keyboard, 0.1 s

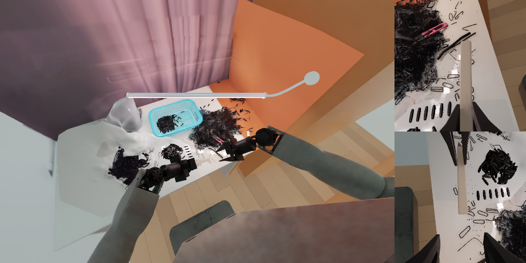R 108 600 235, -75 66 -9, -26 -16 95, 42. L -20 632 204, 66 62 42, 30 29 -91, 12. Base. Head -26 58. Camera 742, 1 86 52, 100 -1 0

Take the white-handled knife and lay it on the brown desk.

R> a3 x1 L> d4 r1 e1 x6
